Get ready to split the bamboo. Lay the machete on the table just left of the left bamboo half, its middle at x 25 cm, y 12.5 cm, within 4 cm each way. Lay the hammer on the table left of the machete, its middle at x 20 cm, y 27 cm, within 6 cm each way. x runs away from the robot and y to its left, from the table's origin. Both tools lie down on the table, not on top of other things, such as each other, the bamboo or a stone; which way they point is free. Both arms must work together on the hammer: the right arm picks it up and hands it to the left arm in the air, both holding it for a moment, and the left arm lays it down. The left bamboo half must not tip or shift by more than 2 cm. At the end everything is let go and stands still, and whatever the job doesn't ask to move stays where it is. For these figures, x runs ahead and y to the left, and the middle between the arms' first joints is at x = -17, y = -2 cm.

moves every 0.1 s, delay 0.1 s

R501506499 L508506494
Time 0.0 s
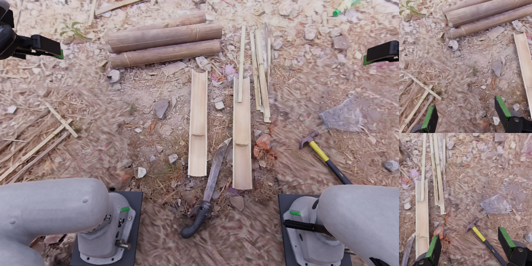C567 R607605341501588547600500497088e589560192 L401601346500587550600500499088e419561195

R501513497499499500500 L517513488499501500500
R502519496498498499500 L525519483497501501500
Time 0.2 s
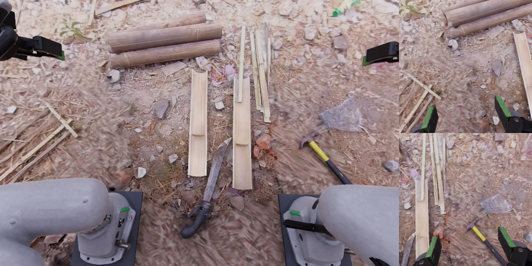C567 R608608340501589546600500498088e590560192 L405605343500587549600501498088e419564193

R503520495496497498500 L525518482496502501500
R503520495495496498500 L524518483495502501500
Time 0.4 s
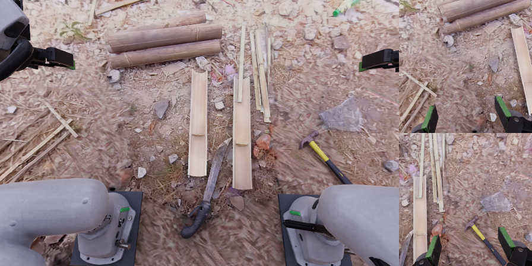C567 R608613339501590543600499501088e590560192 L410608339500589545600502497088e419567191

R504520496494496499500 L524518483495502501500
R503520496495496499495 L524519482494503501500
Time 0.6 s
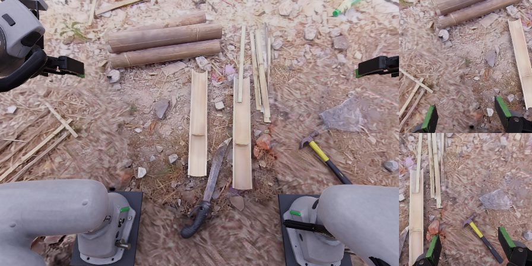C567 R609616339500592540600498503088e590559193 L414611337500590543600502495088e418569190

R503520495494495498495 L525518482494503501500
R502521495494495498493 L524517483494502501495
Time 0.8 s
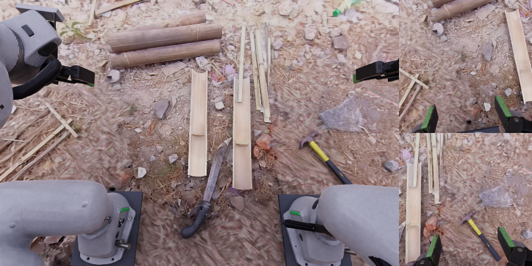C567 R609620337500593537600497506082e590557195 L419615333500592538600503493088e416570188

R502520496494496499500 L525518483495502501495
R502520496495496499495 L524518483495503501494
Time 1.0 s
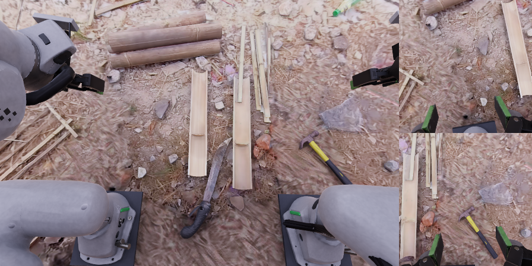C567 R610624336500595532600497509080e591555197 L424619330500594535600503491082e415572188

R502520496495495498500 L524518482494503501500
R502520496495495498495 L525518482494502501500
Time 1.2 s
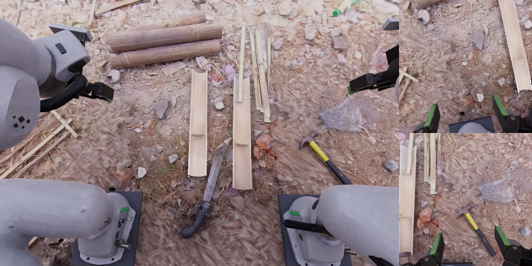C567 R610630335500596528599496514077e592553199 L430624325500596530599504488081e412573187

R502520497494496498500 L525518483494502501500
R503520497494496498494 L524519484494503502500
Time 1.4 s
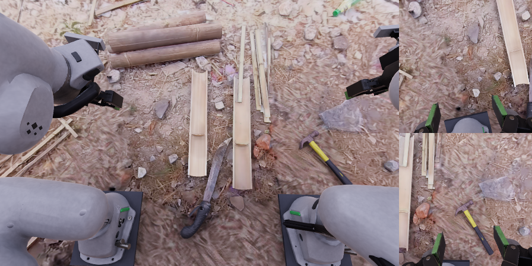C567 R610633334501597524599495516074e592552201 L434627322500596527599504486081e410572187

R503520497495495498500 L524519483494503502500
R502521497495495499494 L525518483494502501494
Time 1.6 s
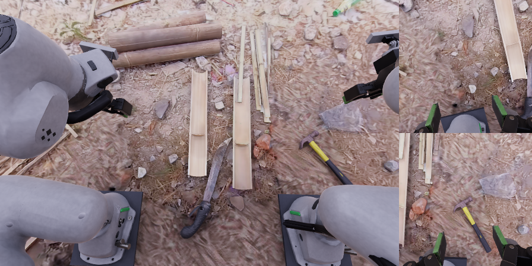C567 R611638333501598519598495521070e593549204 L440632318499598521598505483081e407571188

R502521496495496499500 L525518483494502501494
R502520496494496498494 L524519483494503501493
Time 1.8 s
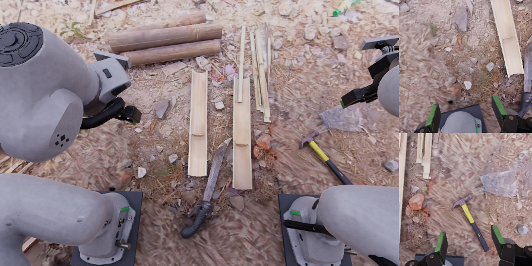C567 R611641332501599516597495523068e593547206 L444634315499598518598505482075e405570190

R503520496495495498500 L525519483494503501500
R502520496495495499494 L525519483495502501500
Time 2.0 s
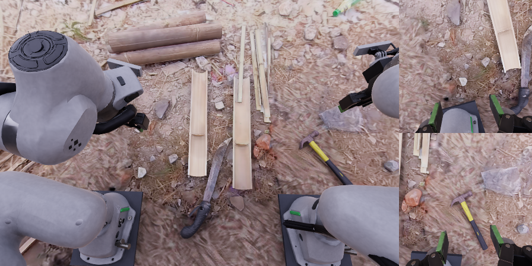C567 R612645331503599512596494527064e594545210 L448638312498599513598505479073e403567192

R502521497495496499500 L525519484495502502500e501485512
R502520497494496498495 L525519484494503502500e504482513
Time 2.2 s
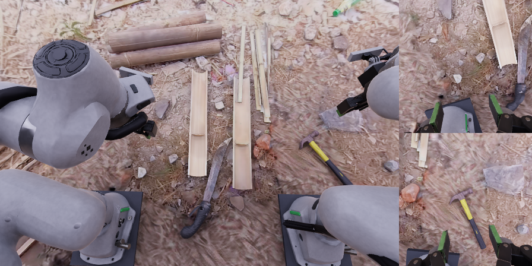C567 R612650330503600508595495530062e594543213 L454642308497599510597505477073e402564194

R502520497494495498500 L524518485494503501500
R503520497495495498495e508490521 L525517485494502501494
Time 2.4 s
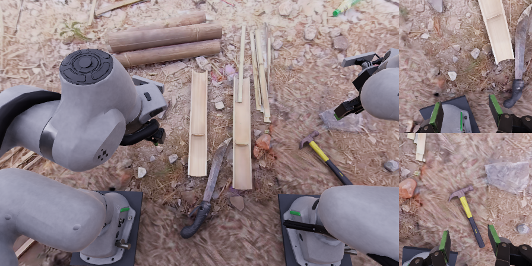C567 R613655329504600503594495534059e595540219 L459647304496600504596505474073e403559198

R503520497495496498500e508491522 L525518483495502501494
R502521496495496499494 L525518483494503501494
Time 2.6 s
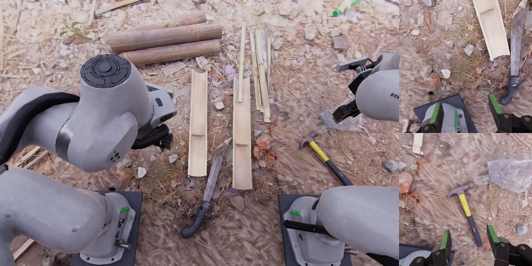C567 R613658328505600500593495536056e596539222 L463650301495600501596505473067e404556201

R502520496494496499500 L525518484494503501500
R503520497494495498494 L525519484494502502500
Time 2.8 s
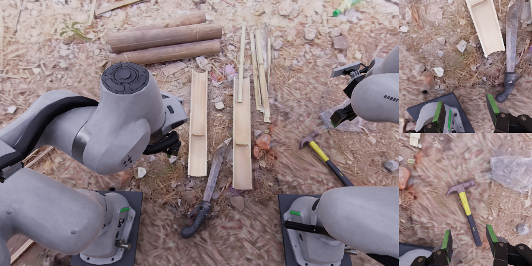C567 R614664326506600495592496540052e597536229 L469655297494600495595504470066e406550208

R503520497494495498500 L526518484495502502500
R503520497495496498500 L525518483495503501500
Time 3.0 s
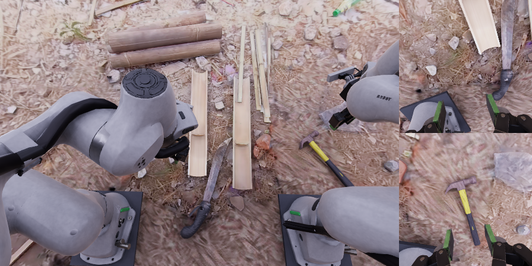C567 R614667326508599492590497543050e597535233 L473657294493599493595505468066e408547212

R503520497495496498500 L525518483494503501500
R503519497495495498500 L525519483494502501500
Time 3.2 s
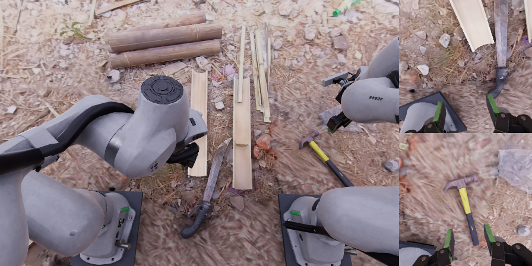C567 R615671325509599488589497545050e597534239 L478661290492599489594504466066e411543218

R502520497495495499500 L526518484494502501500e525485529
R503518498495496499500 L525518484494503501500e526487529
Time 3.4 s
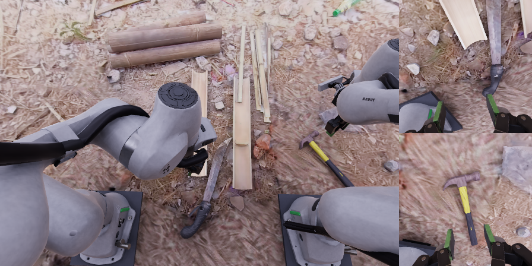C567 R615675324511598485587498549050e597533245 L483665287491598484593503464066e416540224

R503517498495497498500 L524519484494503501500
R502514498496497498500 L524520484494502501500
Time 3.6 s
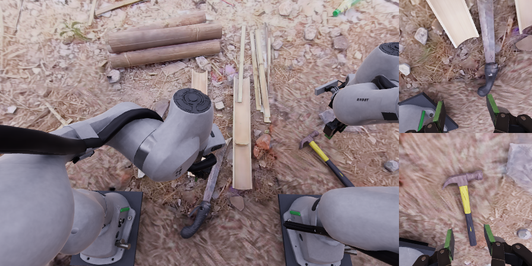C567 R616679323512597481586499551050e597532250 L488669283489597480592502461066e421537230

R501513498497497499500 L523521484494502502500
R502512498 L523520485495503502500
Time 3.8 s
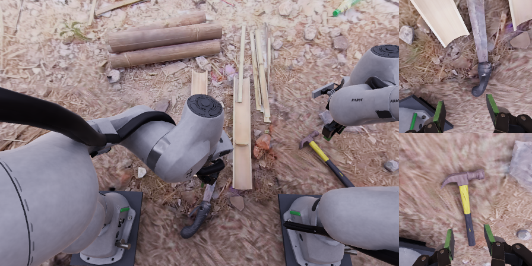C567 R616681322513597479585500553050e597532254 L492673279488596476592502460066e426535239

R502512499499499500500 L523520485495503501500
R502511499 L519520486496502501500
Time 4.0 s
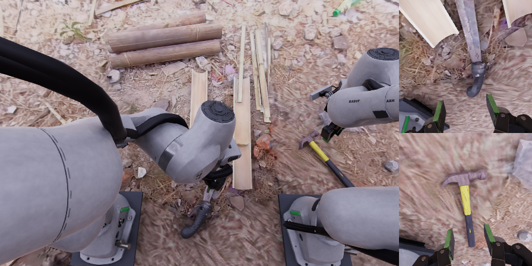C567 R616684322513597478585500553050e597532258 L498678275486595472590500457066e431534251

R502509499 L515519488497501501500
R502505500 L509511494
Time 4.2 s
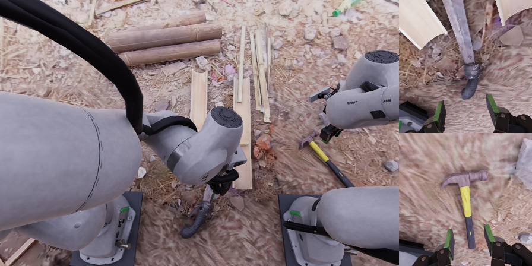C567 R616686322513597478585500553050e597533260 L500682273486594470590500457066e434534258

R502505499 L506509495
R501506499 L505510494500500500500
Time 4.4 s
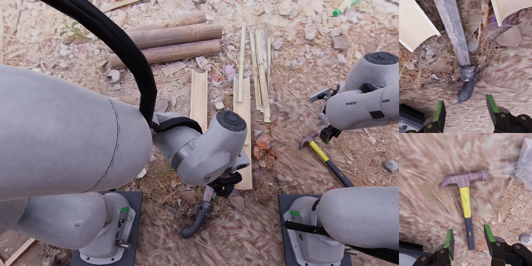C567 R617686321513597478585500553050e597533261 L501683272485594470590500457066e435535262

R501506499 L506510493
R501505499 L504510496
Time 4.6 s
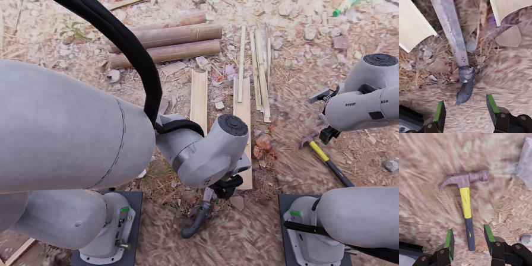C567 R617687321513597478585501553050e597533262 L502685271486594469590500457066e436535264

R501504499 L503507498
R501504499 L502507497
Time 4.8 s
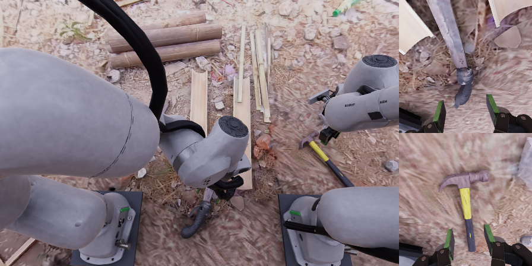C567 R617688321513597478585500553050e597533263 L503687270486594469590500457066e437536268

R501504500 L501507497
R501504500 L500507498
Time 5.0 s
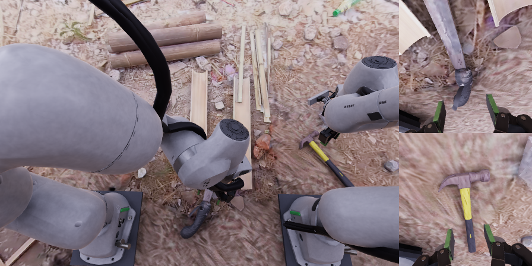C567 R617689321513597478585500553050e597533263 L503688270486594469590500457066e438536270

R502504500 L500507497
R502504499 L500507498
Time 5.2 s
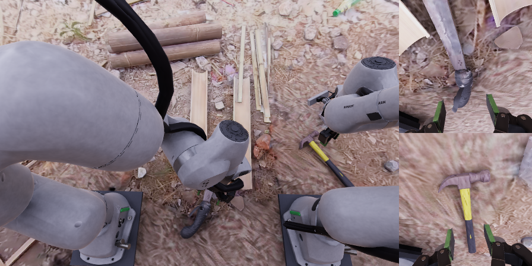C567 R617690321513597478585500553050e597533265 L503689269486594469590500457066e439537272

R502504499 L499507499
R501503500 L499505499
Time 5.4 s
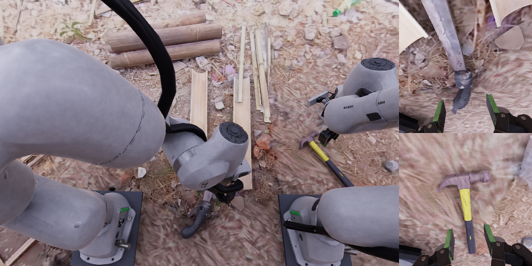C567 R617690320513597478585500553050e597533265 L503690269486594469590500457066e439537274

R500502500 L500503499
hold
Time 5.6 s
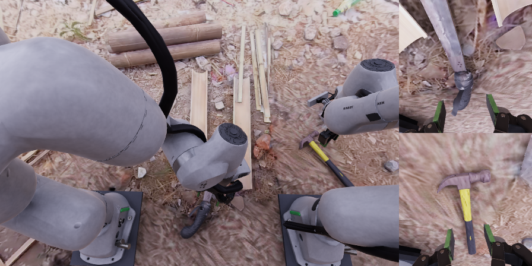C567 R617690320513597478585500553050e597533266 L503691269486594469590500457066e439537274

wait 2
R503512497 L498512496
R505523494 L496523493
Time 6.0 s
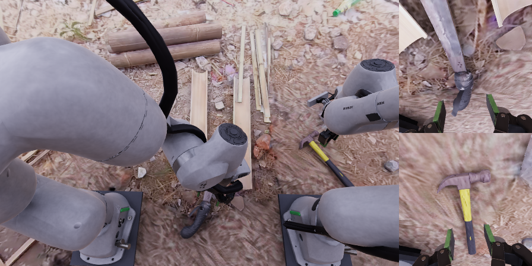C567 R617691320513597478585500553050e597534268 L502692269485594470590500457066e440538276

R506531492 L496530490
R505528494 L497527493
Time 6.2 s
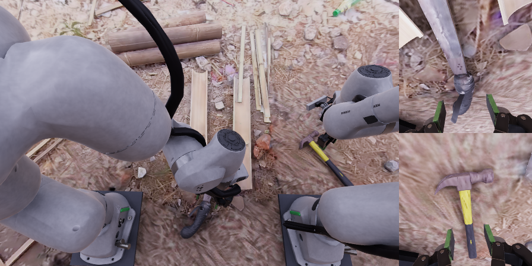C567 R619699318513597478585501553050e598536276 L501699266486594469590500457066e444542283

R504515498 L499514497
R504513498 L498512497
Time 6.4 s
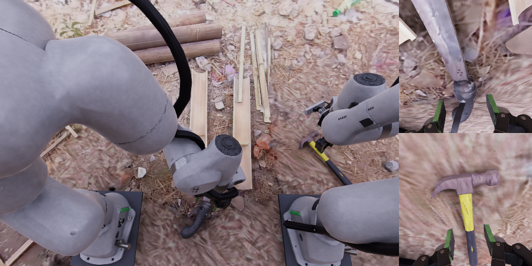C567 R619702317513597478585500553050e598537281 L501702265486594469590500457066e446543286

R503513498 L498513497
R502512497 L498513496
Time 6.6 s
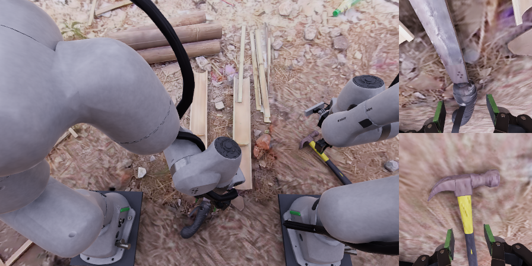C567 R620704316513597478585500553050e599538284 L500704265485594470590500457066e448545287

R502511499 L499511496
R503508499 L499508500
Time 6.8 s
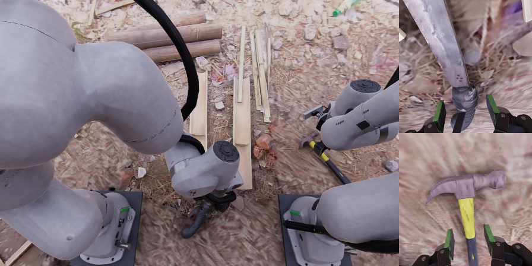C567 R620706316513597478585500553050e599540287 L500706264486594469590500457066e450546289

R502509498 L499508498
R502508499 L500508497
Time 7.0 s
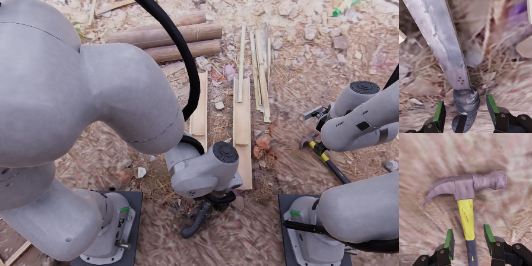C567 R620709315513597478585501553050e599541289 L500708263485594469590500457066e451547289

R502506500 L500506499
R502507499 L500506498
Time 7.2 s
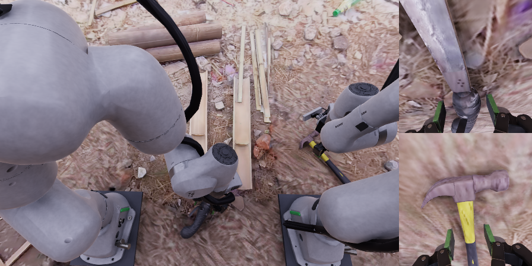C567 R621709315513597478585500553050e599542291 L499709263486594469590500457066e452548290

R501508499 L500507498
R501507500 L500507498
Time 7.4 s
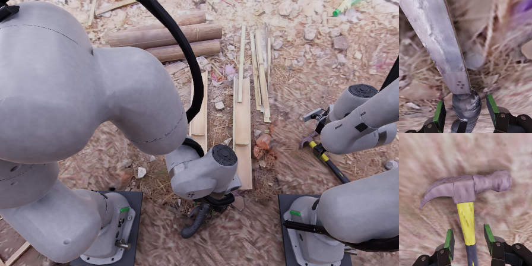C567 R621711315513597478585500553050e599543293 L499711262485594469590500457066e453549290

R501504500 L500504499
hold
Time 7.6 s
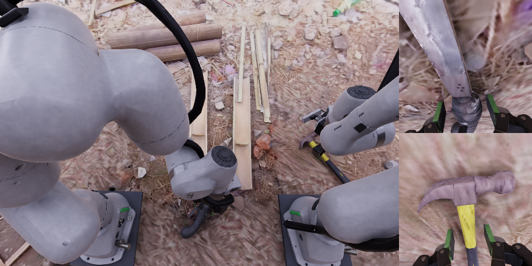C567 R621712315513597478585500553050e599543294 L499712262486594469590500457066e454550291

hold
hold
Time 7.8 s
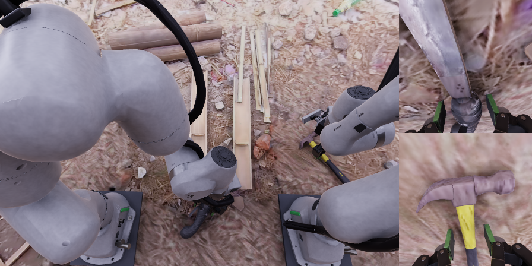C567 R621712315513597478585500553050e599543294 L499712262486594469590500457066e454550291

hold
R500500500500500499460 L500500500500500500460
R500501500500500499460 L500501500500501500460
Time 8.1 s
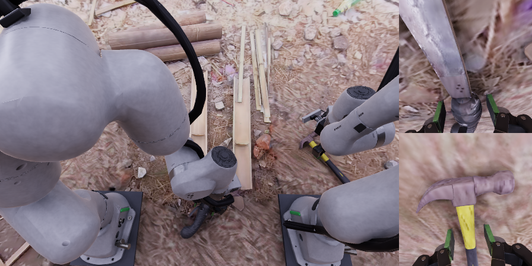C567 R621712315514597478585500553048e599543294 L499712262486594469590500457064e454550291

R500501500500500500460 L500501500500501500460
R501501500500500500463 L500501500500500501460
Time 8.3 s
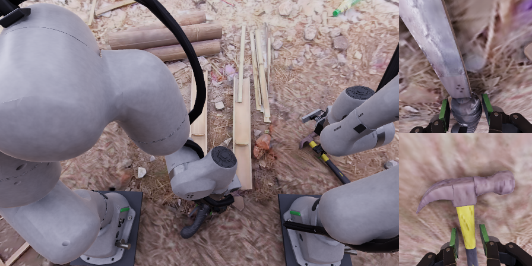C567 R621712315514597478585500553027e599544295 L499712262486594470590500456044e454550291

R501500500500500500473 L500500499499500501460
R500500500500500500475 L500500499499500500462
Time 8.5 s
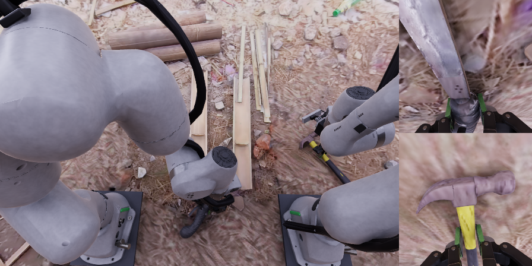C567 R621712315514597478585500553025e599544295 L499712262485594470590500456039e454550291

R500500500500500500475 L500500499499500500461
R499486500500500500475 L503493498500497500461
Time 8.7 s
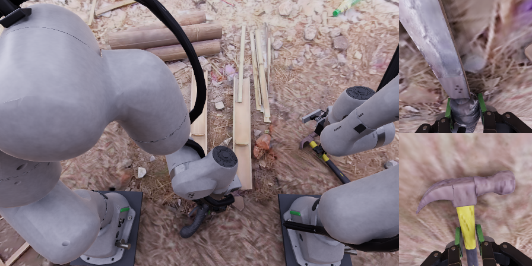C567 R621712315514597478585500553025e599543294 L499712262485594469590500456039e454550291

R499471500 L507486498500494500490
R493454502499501503490 L508472498500494500490
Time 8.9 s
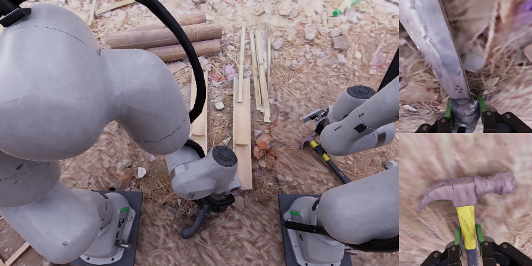C567 R621705315514597478585500553025e599539284 L501709261487594468592500462039e452548290

R487450503498502506490 L506463500501495500490
R479460507496503511490 L500460506
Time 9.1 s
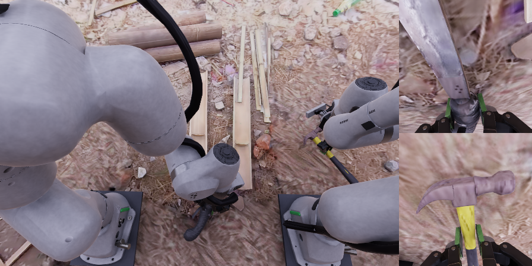C567 R619697316510597478585503552025e598535274 L502703261488594468593500464039e448544286

R475470509496504513490 L495462511
R472480512496504514490 L489474521499499501490
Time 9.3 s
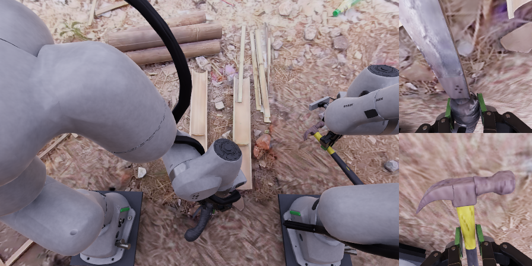C567 R613690318498597474586515549025e597533266 L501694265488594468594500465039e441538277

R470482513496504513490 L487485527
R467485513496504514490 L487495530499498500490
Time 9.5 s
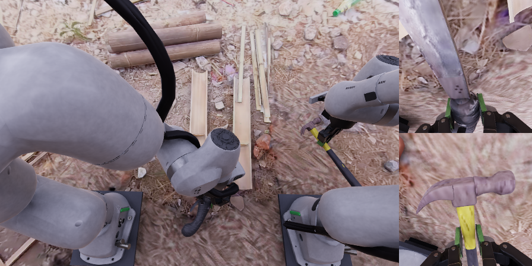C567 R608688320491596472586522546025e597533266 L499692269488594468594500466039e438537274

R467488514496504514490 L487497530
R468491515496504514490 L487498531501499500490
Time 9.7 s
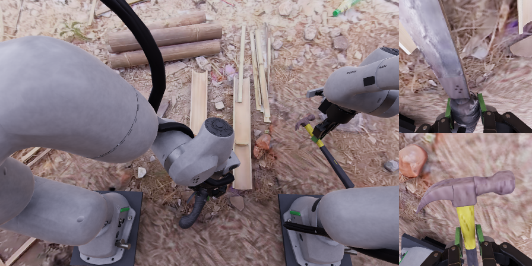C567 R601685323481593470585531543025e596533267 L496692275489594467594500467039e437537274

R468493515496503513490 L487499530
R467493515496504513490 L487500531500499500490
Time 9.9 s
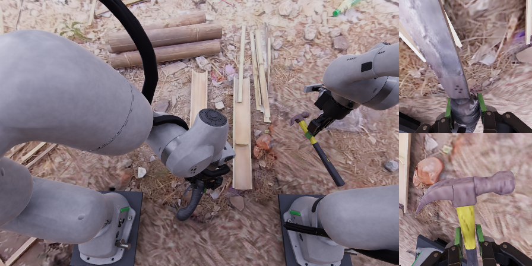C567 R593684327469589468582542539025e595534272 L493692283489594468595500468039e436536275

R466493514496504513490 L486500532500498500490
R466493515497504514490 L487500532
